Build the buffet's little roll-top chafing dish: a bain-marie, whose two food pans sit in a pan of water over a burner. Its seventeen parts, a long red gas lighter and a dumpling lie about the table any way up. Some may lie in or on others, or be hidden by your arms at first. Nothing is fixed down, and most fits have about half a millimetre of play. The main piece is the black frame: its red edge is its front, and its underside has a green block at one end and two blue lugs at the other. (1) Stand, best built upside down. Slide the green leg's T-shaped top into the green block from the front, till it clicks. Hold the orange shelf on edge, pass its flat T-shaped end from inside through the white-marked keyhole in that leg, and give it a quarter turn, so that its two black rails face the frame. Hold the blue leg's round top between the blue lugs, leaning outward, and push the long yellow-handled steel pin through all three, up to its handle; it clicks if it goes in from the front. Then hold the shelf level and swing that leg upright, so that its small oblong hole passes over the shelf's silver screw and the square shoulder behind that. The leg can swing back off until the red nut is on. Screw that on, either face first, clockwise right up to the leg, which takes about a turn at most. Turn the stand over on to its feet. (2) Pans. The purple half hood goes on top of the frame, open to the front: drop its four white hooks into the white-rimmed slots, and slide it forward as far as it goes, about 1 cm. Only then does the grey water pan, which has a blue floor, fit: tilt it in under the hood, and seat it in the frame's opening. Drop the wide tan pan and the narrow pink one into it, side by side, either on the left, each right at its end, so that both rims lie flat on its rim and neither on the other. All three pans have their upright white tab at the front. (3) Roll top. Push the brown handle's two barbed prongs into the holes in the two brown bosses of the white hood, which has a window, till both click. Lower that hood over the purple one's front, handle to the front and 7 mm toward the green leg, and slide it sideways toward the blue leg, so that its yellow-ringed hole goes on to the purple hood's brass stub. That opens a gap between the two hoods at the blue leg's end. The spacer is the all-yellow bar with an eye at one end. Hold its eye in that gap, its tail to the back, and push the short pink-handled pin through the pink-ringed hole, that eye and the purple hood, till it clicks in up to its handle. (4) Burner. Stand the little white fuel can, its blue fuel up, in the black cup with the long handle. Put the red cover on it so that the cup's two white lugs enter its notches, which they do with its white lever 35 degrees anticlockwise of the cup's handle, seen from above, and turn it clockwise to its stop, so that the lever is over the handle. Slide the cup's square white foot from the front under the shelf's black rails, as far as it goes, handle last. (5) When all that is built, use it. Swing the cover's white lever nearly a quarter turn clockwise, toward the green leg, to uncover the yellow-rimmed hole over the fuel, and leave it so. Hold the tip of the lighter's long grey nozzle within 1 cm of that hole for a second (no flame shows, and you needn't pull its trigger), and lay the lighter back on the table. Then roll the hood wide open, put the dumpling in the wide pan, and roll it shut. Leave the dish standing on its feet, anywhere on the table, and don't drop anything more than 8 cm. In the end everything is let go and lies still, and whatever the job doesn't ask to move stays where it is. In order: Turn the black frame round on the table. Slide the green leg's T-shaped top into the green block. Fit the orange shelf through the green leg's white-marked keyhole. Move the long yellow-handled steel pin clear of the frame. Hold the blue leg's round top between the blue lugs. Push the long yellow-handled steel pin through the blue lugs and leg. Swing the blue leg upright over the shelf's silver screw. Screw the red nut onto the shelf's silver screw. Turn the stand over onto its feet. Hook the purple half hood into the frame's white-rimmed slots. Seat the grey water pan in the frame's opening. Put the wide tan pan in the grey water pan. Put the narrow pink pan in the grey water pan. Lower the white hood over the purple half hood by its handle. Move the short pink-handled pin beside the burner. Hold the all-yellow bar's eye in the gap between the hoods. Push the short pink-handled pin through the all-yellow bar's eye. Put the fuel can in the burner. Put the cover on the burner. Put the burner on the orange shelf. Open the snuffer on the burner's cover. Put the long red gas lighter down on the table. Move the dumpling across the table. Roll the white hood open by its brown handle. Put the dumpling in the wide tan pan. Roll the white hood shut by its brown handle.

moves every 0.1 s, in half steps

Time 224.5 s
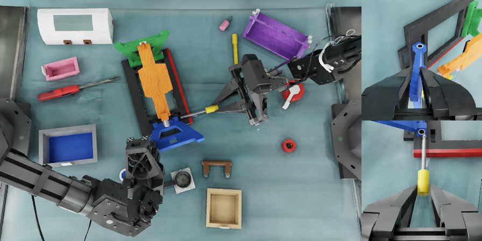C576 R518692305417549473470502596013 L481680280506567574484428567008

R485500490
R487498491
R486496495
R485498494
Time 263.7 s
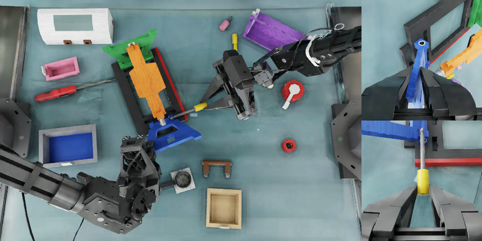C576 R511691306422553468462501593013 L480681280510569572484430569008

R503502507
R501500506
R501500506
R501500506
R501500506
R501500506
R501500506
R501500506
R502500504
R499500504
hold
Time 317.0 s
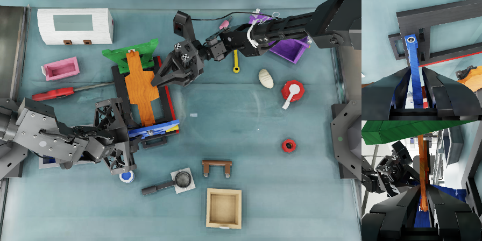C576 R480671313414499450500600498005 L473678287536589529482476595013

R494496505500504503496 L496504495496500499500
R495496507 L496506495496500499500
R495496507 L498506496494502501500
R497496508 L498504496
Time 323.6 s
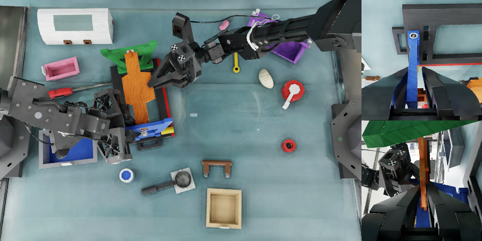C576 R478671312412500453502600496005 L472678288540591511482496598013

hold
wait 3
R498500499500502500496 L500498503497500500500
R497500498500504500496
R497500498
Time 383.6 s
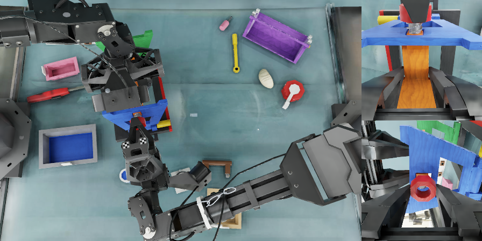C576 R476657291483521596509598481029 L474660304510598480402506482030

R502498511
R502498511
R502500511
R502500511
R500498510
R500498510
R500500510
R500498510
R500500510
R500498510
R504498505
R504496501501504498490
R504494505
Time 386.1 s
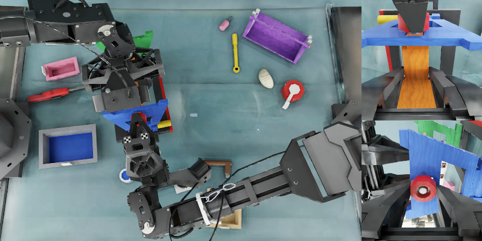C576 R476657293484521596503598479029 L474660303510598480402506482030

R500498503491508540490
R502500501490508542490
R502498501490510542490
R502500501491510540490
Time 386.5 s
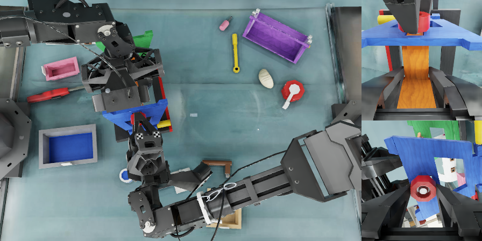C576 R476657293484522596476594474029 L474660304510598480402506482030

R502500501493510541490
R502498501493510541490
R502500501491510540490
R502502501491510540490
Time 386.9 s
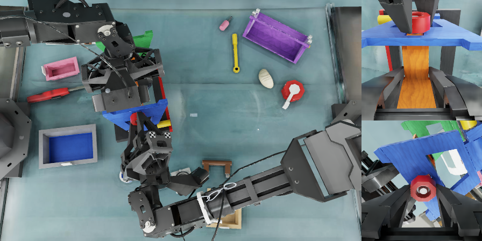C576 R476656293484523596450582472029 L474660304510598480402506482030

R502502501493510541490
R503500500493510541490
R502500501493512541490
R501502498493510541490
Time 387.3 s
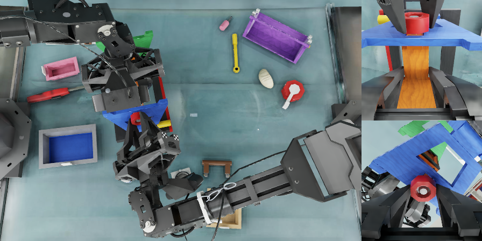C576 R476656293483523596431566472029 L474660304510598480402506482030

R501502498493510541490
R500502500493510541490
R500502500491512540490
R500504500491512540490
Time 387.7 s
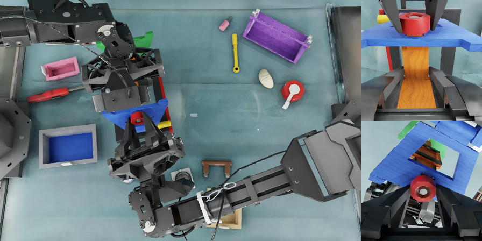C576 R477656293483524596413541474029 L474660303510597480402506482030

R500504500493512541490
R500506500493512541490
R500506500492510543490
R500506500492512543490
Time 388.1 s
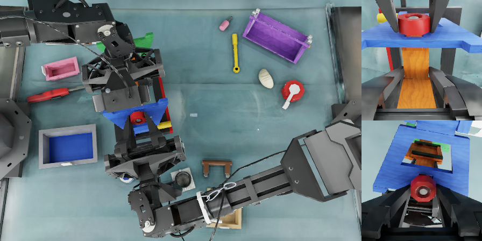C576 R477656293483525595403514479029 L474660303510597480402506482030

R498508499493512541490
R497508500493512541490
R497508500493512541490
R497508500492510543490
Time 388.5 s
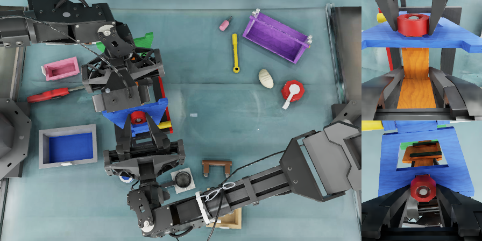C576 R477656294483525595402487485029 L474660303510597480402506482029

R498506499492510543490
R498506499492512543490
R497508500492510543490
R499508502492512543490
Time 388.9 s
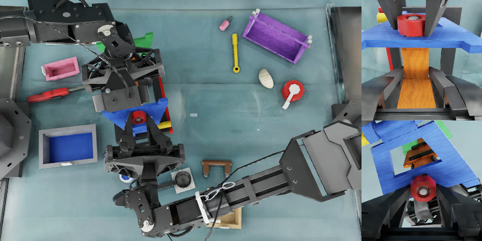C576 R477656294482525595408461493029 L474660303510598480402506482029

R498508499492510543490
R497508500492512543490
R497508500492512543490
R497508500492512543490
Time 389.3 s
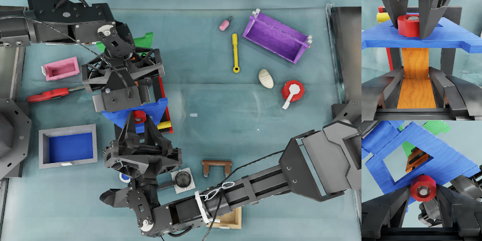C576 R477656294481525595422438501029 L474660304510598480402506482029

R498508499492512543490
R497508500492512543490
R497506500492512546490
R497508500492512546490
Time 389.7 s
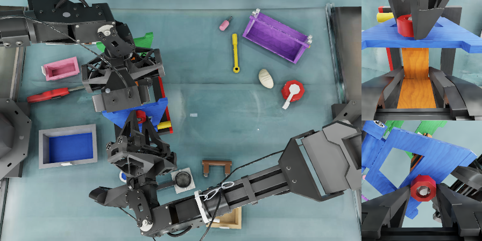C576 R477656294481525595438422508029 L474660304510598480402506482029

R497508500491512545490
R496506502491512545490
R497506500495506528490
R497508500498504513490
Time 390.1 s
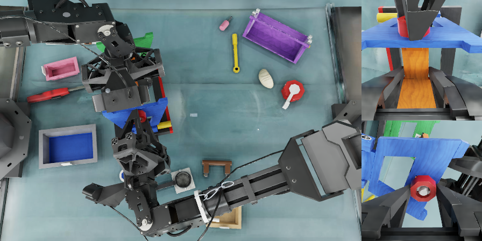C576 R477657294481525595459410515029 L474660303510598480402506482029

R497508500501502506490
R497506500
R497506500
R497508498
R497508498
R497506500
R497506498
R497508498
R497508500
R497506500
R497508498
R498502499493504517490
R499498502485506531490
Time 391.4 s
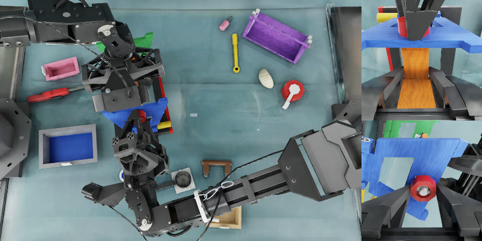C576 R477657294481525595462409516029 L474660303510598480402506482029

R499500502484510540490
R500500500487512542490
R500498500489512544490
R500500500489512544490
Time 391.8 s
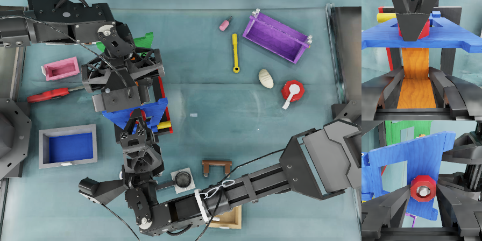C576 R477657294480527594489404525029 L474660303510598480402506482029

R500498500492508529490
R500498500494504515490
R500498500497502508490
R499498502498502506490
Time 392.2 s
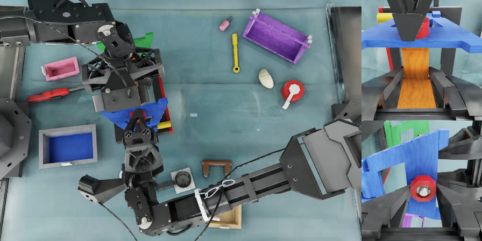C576 R477657294480527594497404527029 L474660303510598480402506482029

R499498502498502506490
R500498500498502506490
R500498500499504516490
R500498500500506524490
R500498500498506528490
R500500500498508528490
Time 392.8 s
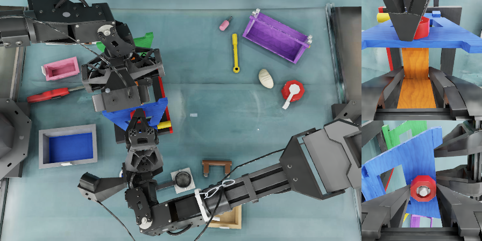C576 R477657294479526594509405528029 L474660304510598480402506482029

R500498500498504520490
R500498500499502512490
R500498500501502506490
hold
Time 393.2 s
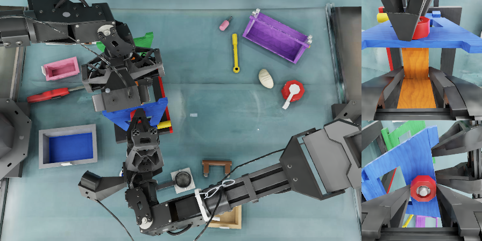C576 R477657294479526594514405529029 L474660304510598480402506482029

hold
R501500498498504513490
R500500497497506522490
R501500498497508525490
R500498500496508527490
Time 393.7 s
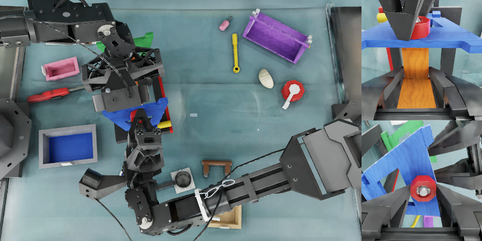C576 R477657294479525595525408530029 L474660304510598480402506482029

R498498499497506518490
R498498499499504512490
R500498500500502507490
hold
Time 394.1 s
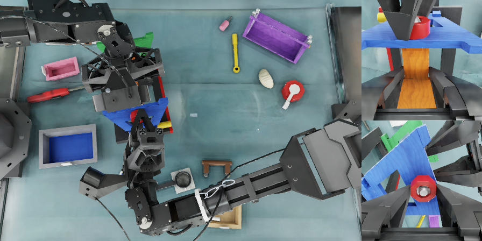C576 R477657294479525595529409531029 L474660304510598480402506482029

hold
hold
R498500499499504512490
R498500499498506520490
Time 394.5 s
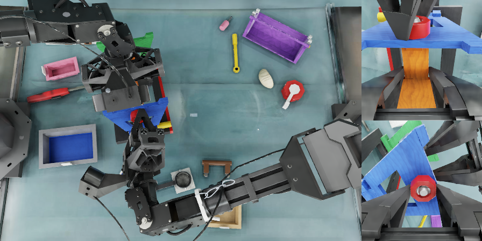C576 R477657294479525595533411531029 L474660304510598480402507482029

R500498500497508525490
R500498500497508525490
R500498500499506516490
R498498499499504509490
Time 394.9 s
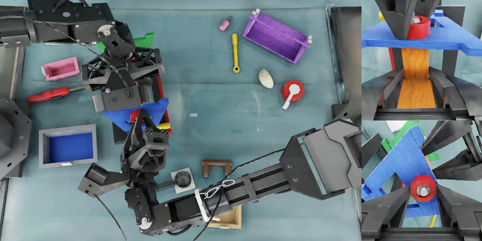C576 R477657294479525595543416532029 L474660303510597480402506482029

hold
hold
hold
hold
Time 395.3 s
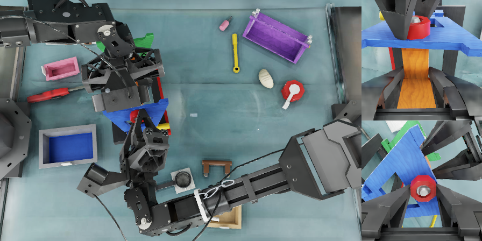C576 R476657294480525595544416532029 L474660303510597480402506482029

hold
hold
hold
hold
R500500500502500501516
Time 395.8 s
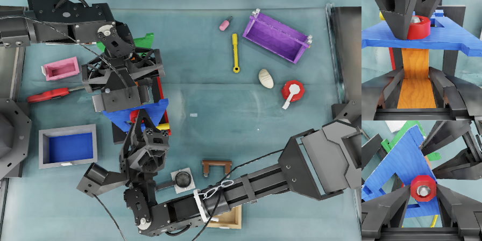C576 R476657294480525595545417531030 L474660303510598480402506482029

R502500501502500501516
R500498500500498500513
R496506495498496496500
R496506492498494496500
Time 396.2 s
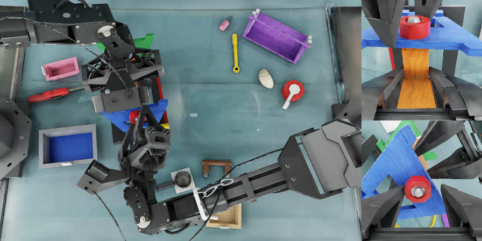C576 R477656295482523596548417529043 L474660303510598480402506483029

R496506492498494496500
R496506492498494496500
R496506492498494496500
R496506492498494496500
R496506492498494496500
R496506492498494496500
R496506492498494496500
R496506492498494496500
R496506492498494496500
R496506492498494496500
R496506492498494496500
R496506492498494496500
R497506493498496496500
R499504494
R501502496
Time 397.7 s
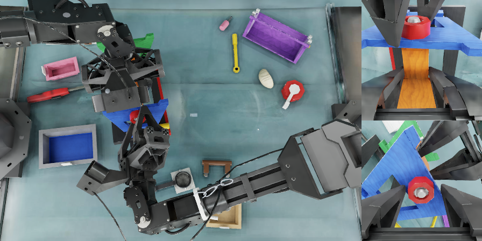C576 R477657295481524595546417530043 L474660303510598480402506482029

R501502496
R501502496
R501502496
R501502496
R499500494
R501502496
R501502496
R499500494
R499500494
R501502496
R506494470 L499476502
R511488446 L498454499
R514478432500492500500 L502434501
R513472419499482502500 L505422503
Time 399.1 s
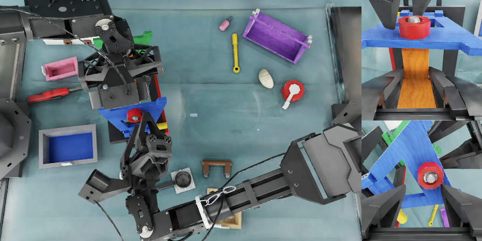C576 R478656289480524595545416530043 L473654303508597479402504483029

R520460426496468502500 L511430495491494499490
R526448442496460502500 L517446490479488502490
R526444460495460504500 L519462487472486505490
R525452471495464504500 L520478492471486507490
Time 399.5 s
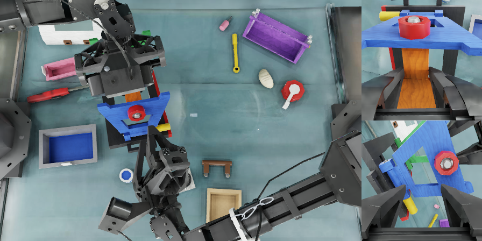C576 R482648281461526588538417541043 L475646300507594468403500477029

R523464477496470502500 L519486494475488507490
R515478479497480500500 L514492498485490504490
R513482482499484502500 L513492499486492502490
R513486482500484500500 L513490499487494501490
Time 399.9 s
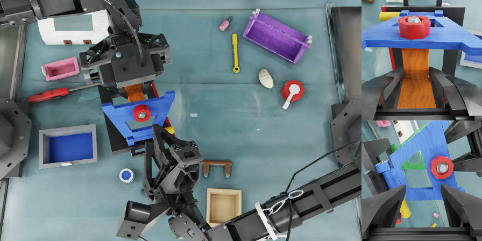C576 R484643280451527583534418546043 L477645298506591458404494473029

R513484482497484500500 L512490501486494502490
R511484481497484500500 L512490501489494502490
R510486482499484502500 L510492502489494502490
R510488482500484500500 L512490501489494502490
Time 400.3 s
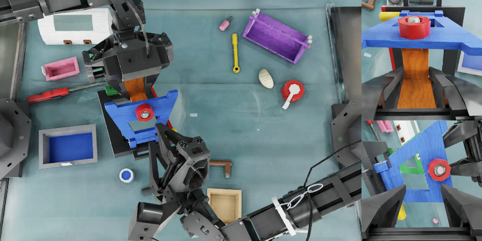C576 R485640280445527579531419550043 L478644298505588452405490471029

R510488482500486500500 L509492501489494502490
R507492483500490500500 L509492501492496501490
R503498485500492500500 L507494505
R501504484 L505494503
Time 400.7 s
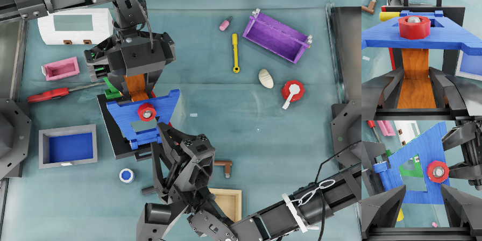C576 R486639279441527576529419551043 L479644297505586449405488470029

R500504486 L504496505
R500504486 L505496506
R502504487 L505496506
R502504487 L505496506
R500502486 L504494505
R502502487 L505494503
R500502486 L504496505
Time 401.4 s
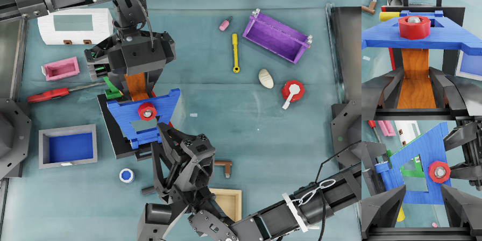C576 R486639279441527576529419551043 L479643298505586449406488470029

R500502486 L504496505
R502502487 L502498504
R500502486 L502498504
R502504487 L503498502
R500502486 L503498502
R500502486 L503498502
R500502486 L503498502
R500502486 L502498504
R500504486 L503498502
R500504486
R502502487
R502502487
R502504487
R502504487
R513484485498482499500 L505492496485496504490
R526464484497468500500 L511484491470492508490
R531446490496460502500 L511484488460488511490
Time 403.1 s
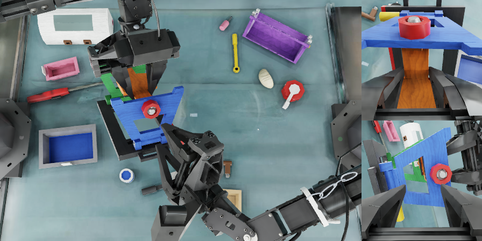C576 R488636278435528570525420555043 L480642297505581442407483468029

R532448496497458500500 L509484487459488513490
R530452499497456500500 L504488483460488516490
R529454503497456500500 L501490481459490517490
R525452513497458500500 L498494482459490520490
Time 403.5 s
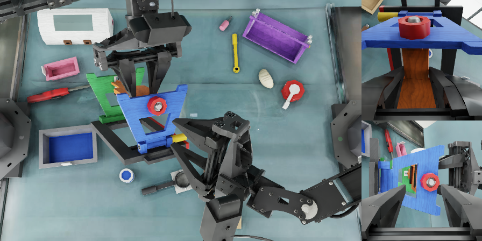C576 R494625276418528549510422562043 L482640295503566425412466467029

R520452517498460499500 L495494482459490520490
R505458518497460498500 L493498483461490521490
R488462521494460498500 L488500479461490524490
R484484516496476499500 L485504480460490526490
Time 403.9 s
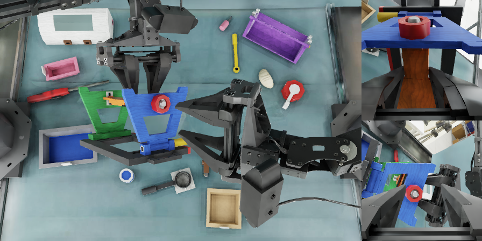C576 R495614279407528524493423563043 L482640293502545411421446471029

R490502508497490498500 L485506480459490527490
R492516497499496494500 L482508477462488530490
R492516494 L480512476464488531490
R491516499 L478512475465488532490
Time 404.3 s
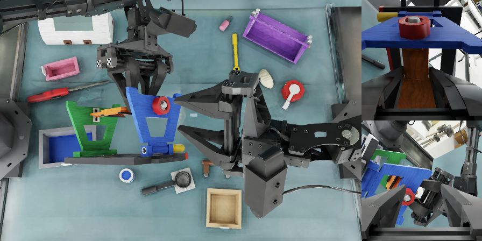C576 R495613279407528522492424564043 L480641290503526404434428478029

R492516497 L477510477464488534490
R493516500 L478510480466488535490
R492514497 L479510481466490535490
R492518497 L479510481466490535490
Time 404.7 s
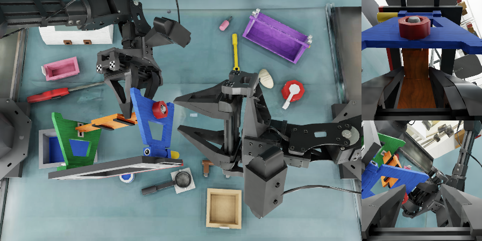C576 R495613279407528521491424564043 L477643287507509401451413488029

R492516497 L478508482465488532490
R493516500 L480508483465488532490
R491514499 L480508486466488535490
R493516500 L482508487466490535490
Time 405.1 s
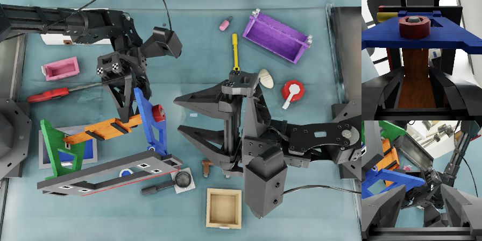C576 R495613279407528521491424564043 L476645285514495401467405500029

R492516497 L480506486466490535490
R492514497 L481506489466488535490
R491514499 L482508490466488535490
R493516500 L483508493467488533490
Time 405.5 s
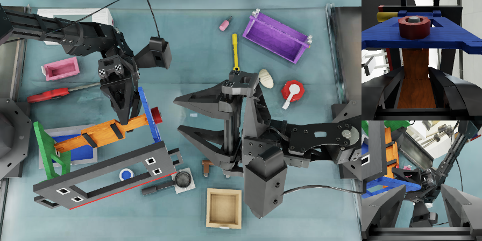C576 R495613279407528521491424564043 L474646284525480405489402518029

R493516500 L483508493465488532490
R491516499 L491506499465486529490
R492518497 L500502503464484526490
R491518499 L520498514467480519490
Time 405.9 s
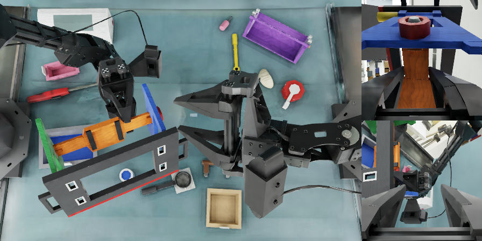C576 R495613279407528521491424564043 L476647285539468414501406535029

R491516499 L529494518470480511490
R491516499 L530494516475482507490
R491518499 L514496505482490505490
R491516499 L510496502486492502490
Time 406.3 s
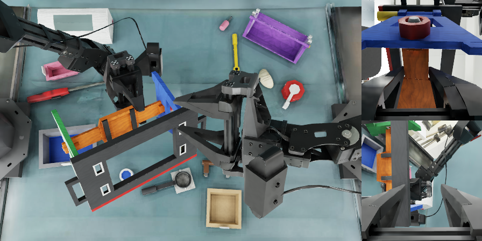C576 R495613279407528521491424564043 L481646289549460423499411546029

R493516500 L508496503487494501490
R491516499 L508496503487494501490
R491514499 L508496503489496502490
R491516499 L507496500490496500490
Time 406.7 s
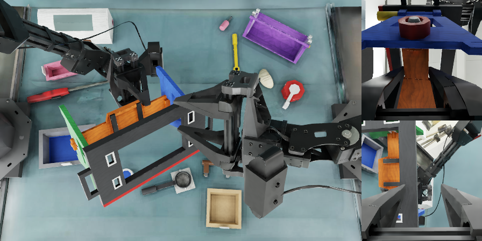C576 R495613279407528521491424564043 L484645292555456429497414551029

R491516499 L506496499490498500490
R491516499 L506498499490498500490
R491516499 L506496499493498500490
R491518499 L501496496
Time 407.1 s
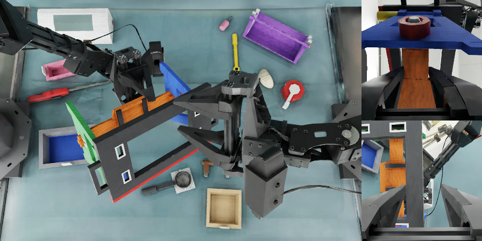C576 R495613279407529521491424564043 L487645293557453433496416555029

R493516500 L496498492
R494510501 L494498488
R494510501 L494500488
R494510501 L492500490
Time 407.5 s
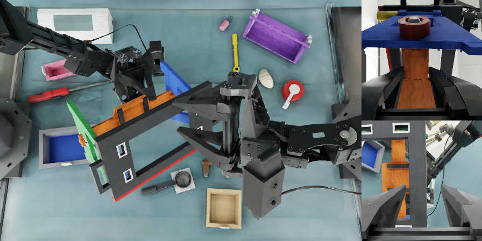C576 R495614279407529521491424564043 L487645294558453433495417555029

R494508501 L492498490
R494508501 L492498490
R494508501 L491498489
R494508501 L492498487
R494508501 L492498490
R494506501 L492498490
L492498490
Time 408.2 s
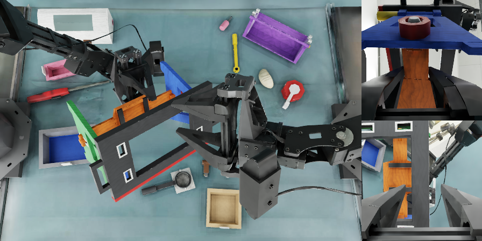C576 R495615279407530521490424564043 L487645294558453433495417555029

L492498490
L492498490
L492498490
R499496502 L493500493
